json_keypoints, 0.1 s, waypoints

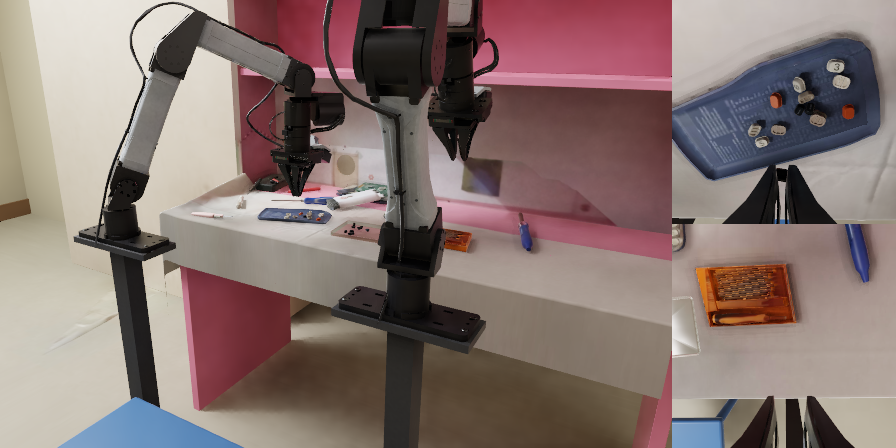R 247 -290 197, 32 -1 -95, 0 -100 1, 18. L 293 87 68, -2 2 -100, 0 -100 -2, 7. Camera -660 -584 373, 81 49 -31, 51 -86 0
{"right": {"points": [208.4, -289.5, 310.7, 247.1, -271.7, 197.0, 247.3, -309.3, 197.4]}, "left": {"points": [295.2, 84.3, 188.1, 292.9, 73.0, 67.8, 292.8, 100.4, 68.4]}}

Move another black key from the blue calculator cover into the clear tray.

{"right": {"points": [207.9, -289.0, 309.9, 247.0, -272.1, 196.2, 246.9, -308.7, 196.6]}, "left": {"points": [289.6, 77.2, 213.0, 296.7, 67.1, 93.2, 296.4, 87.1, 93.2]}}
